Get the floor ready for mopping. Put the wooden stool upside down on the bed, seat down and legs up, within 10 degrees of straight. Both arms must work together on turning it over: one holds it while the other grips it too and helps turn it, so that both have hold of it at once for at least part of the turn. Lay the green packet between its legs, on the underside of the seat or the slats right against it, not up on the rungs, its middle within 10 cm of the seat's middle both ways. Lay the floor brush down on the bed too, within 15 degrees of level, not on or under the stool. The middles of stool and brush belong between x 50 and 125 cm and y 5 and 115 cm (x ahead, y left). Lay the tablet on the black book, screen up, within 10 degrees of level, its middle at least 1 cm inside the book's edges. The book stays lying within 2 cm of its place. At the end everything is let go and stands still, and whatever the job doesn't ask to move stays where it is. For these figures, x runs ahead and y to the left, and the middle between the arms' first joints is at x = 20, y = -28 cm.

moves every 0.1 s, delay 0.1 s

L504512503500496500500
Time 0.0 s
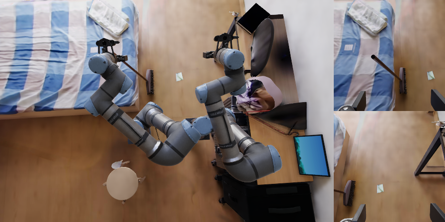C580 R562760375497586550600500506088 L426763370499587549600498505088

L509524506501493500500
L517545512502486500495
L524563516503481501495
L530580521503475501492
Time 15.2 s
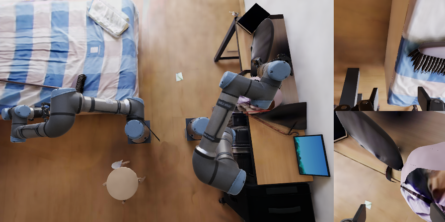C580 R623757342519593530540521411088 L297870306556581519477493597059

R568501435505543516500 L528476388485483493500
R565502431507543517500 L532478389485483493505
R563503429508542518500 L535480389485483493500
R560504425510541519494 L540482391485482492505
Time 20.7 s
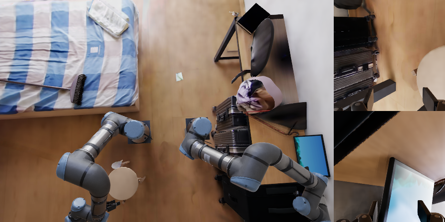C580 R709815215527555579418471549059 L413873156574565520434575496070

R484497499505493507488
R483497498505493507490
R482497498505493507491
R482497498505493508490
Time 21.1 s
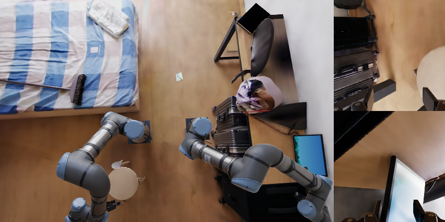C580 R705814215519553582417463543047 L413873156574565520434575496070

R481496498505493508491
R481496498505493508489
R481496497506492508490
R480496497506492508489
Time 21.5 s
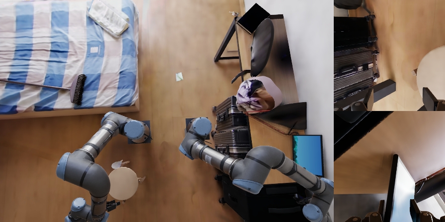C580 R701814215510551585418456536038 L413873156574565520434575496070

R480496497506492509490
R480496497506492508490
R482496498505493508491
R486497498504495506471
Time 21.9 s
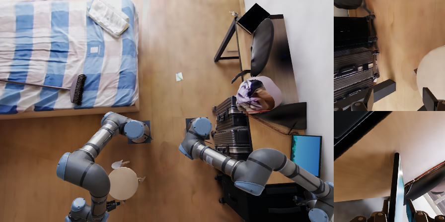C580 R696813214501547588419449528027 L413873156574565520434575496070

R491497499503497504472
R495498499502498502476
R497499499501499501476
R499499499500499500489
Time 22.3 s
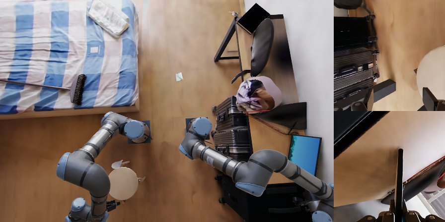C580 R694812214497545589420445525011 L413873156573565520434575496070

R500500499500500500490
R500500499500500499490
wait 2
R497498496499500505490
R493495492499501510490
R489492488498501516490
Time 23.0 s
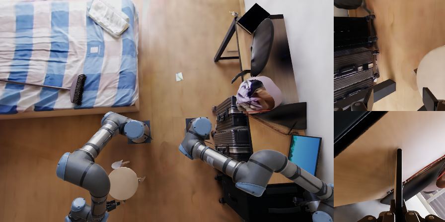C580 R694812214496545589421444525010 L413873156573565520434575496070

R486489485497502521490
R484487484497502524490
R483486483497502526490
R482486485497503529490
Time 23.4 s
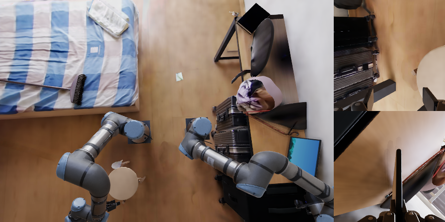C580 R691810210489546588432432527010 L413873156573565520434575496070

R481485486496504531490
R478482491495507532490
R477480496494509533490
R473468511490514526490
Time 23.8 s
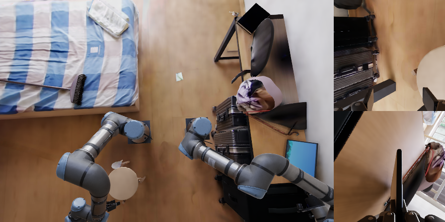C580 R686806208481545587453418532010 L413873156573565520434575496070

R470457525486518519490
R467443541481523508490
R465433554477526499490
R464427564474528492490
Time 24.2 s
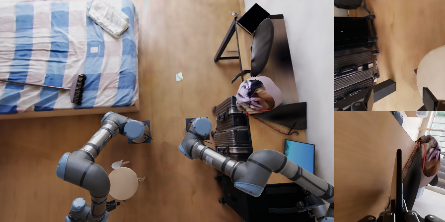C580 R679795214487554583471418549010 L413873156573565520434575496070

R462423569472529488490
R461423574473529487490
R461424577474530486490
R462428581477529487490
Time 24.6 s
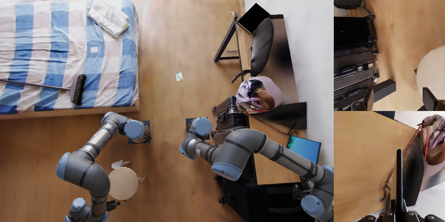C580 R672779228508570571478432570010 L413873156573565520434575496070

R462432585479529487490
R464438590484528488490
R465444595488527489490
R467452599494526491490
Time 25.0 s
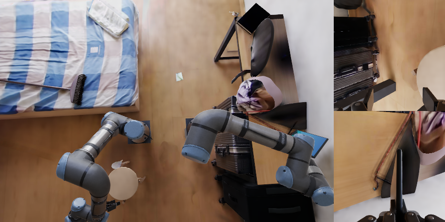C580 R663763248530580552491449585010 L413873156573565520434575496070

R469459603498524492490
R471468606504522493490
R473475609508521494490
R475481611512519495490
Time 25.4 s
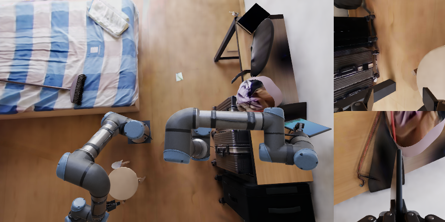C580 R656753273544580541505452588010 L413873156573565520434575496070

R476486613515518496490
R477489613517517496490
R478491614518516496490
R478494614519515496490
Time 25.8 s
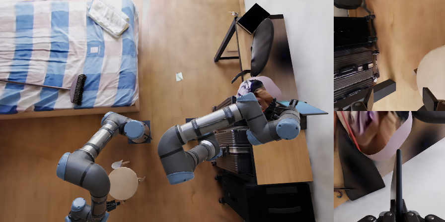C580 R650749304554573541518442580010 L413873156573565520434575496070

R477496615519514496490
R476500615520513495490
R475504614520512495490
R473509614520510495490
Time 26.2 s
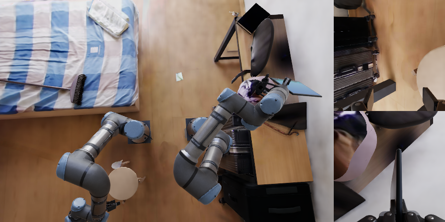C580 R645749331561565545525431568010 L413873156573565520434575496070

R472513613520508495490
R471519612521506494490
R470524611521504494490
R468530609521502494490
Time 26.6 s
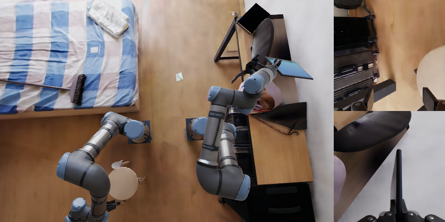C580 R638753359567554550525419553010 L413873156573565520434575496070

R467535607520501494490
R467539602520499493490
R468543598519498493490
R469545592519496493490
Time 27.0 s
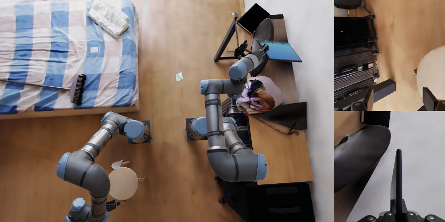C580 R632760382570543557521411541010 L413873156574565520434575496070

R470547586518495493490
R470548583517495492490
R470549581517494492490
R470552582517494492490
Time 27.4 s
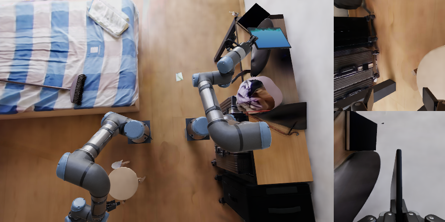C580 R624772406570528566514404526010 L413873156574565520434575496070

R469554585518494491490
R469556587519493491490
R470559589519493491490
R478569584516494492490
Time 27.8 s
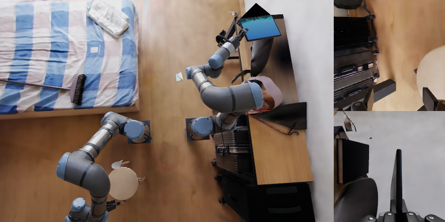C580 R616785427567512573506401512010 L413873156574565520434575496070

R487578579513495494490
R498583567509497496490
R508585556506498497490
R511574541503499498490
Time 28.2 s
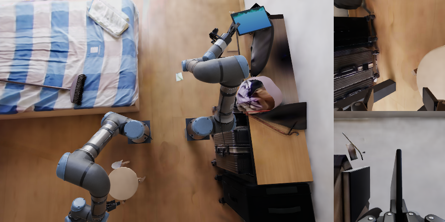C580 R613803446565502576501400502010 L413873156574565520434575496070

R512562529
R509546517
R506534510
R504521505
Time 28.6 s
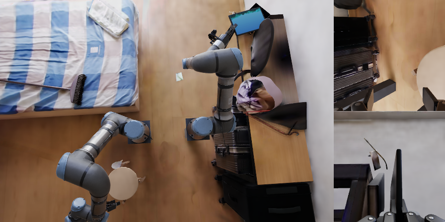C580 R616818453564500577500400501010 L413873156574565520434575496070

R502512502
R501506501
R501503501
R500501501
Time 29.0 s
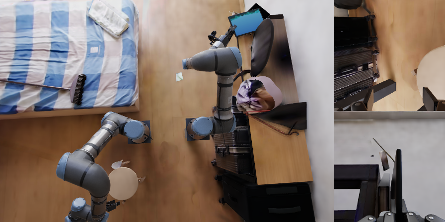C580 R616821453564500577500400500010 L413873156574565520434575496070

hold
hold
hold
R500500500500500500514
R500501500500500500505
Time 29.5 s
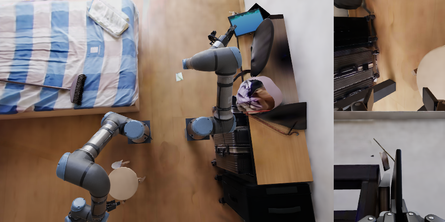C580 R616821453564500577500400500010 L413873156574565520434575496070

R500502500500500500518
R500503500500500500518
R501503500500500500512
R501502500500500500511
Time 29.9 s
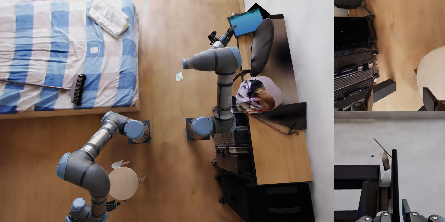C580 R616821453564500577500400500021 L413873156574565520434575496070

hold
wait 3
R492500490 L491508508499504498500
R484500481 L483516515498507495500
R473500469 L467530529497512491500
